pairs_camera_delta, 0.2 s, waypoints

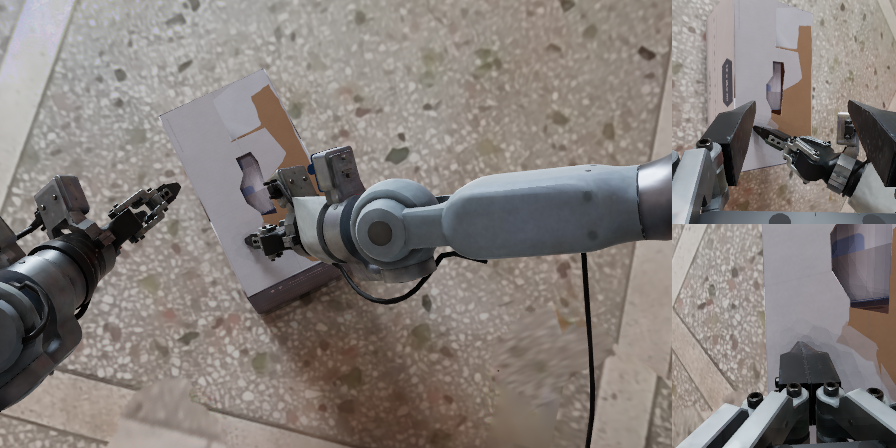R -113 22 1195, -60 8 80, 76 -26 59, 0. L -195 -24 1009, 33 -39 86, 71 -50 -50, 59. Camera 1329, 0 -24 -97

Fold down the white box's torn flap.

R: position x=+22 y=-9 z=-15 rotation rx=-0.5 ry=+0.5 rz=+0.4 | L: position x=+0 y=+0 z=+0 rotation rx=+0.0 ry=+0.0 rz=+0.0 grip=+1
